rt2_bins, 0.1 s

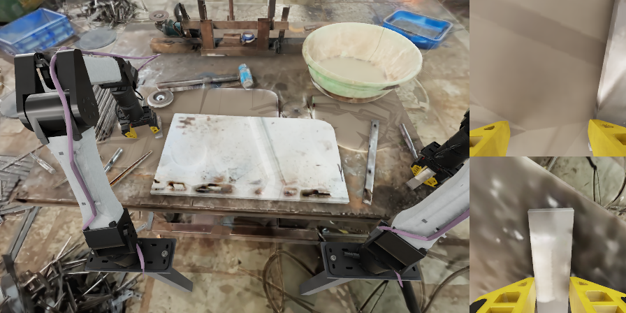R 225 -500 15, 0 1 -100, -85 -52 0, 24. L 386 351 17, 1 1 -100, 32 -95 0, 57. Camera -124 8 607, 57 4 -82, 3 -100 -3

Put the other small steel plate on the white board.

0 129 127 140 122 123 128 255 129 128 131 128 126 128 103
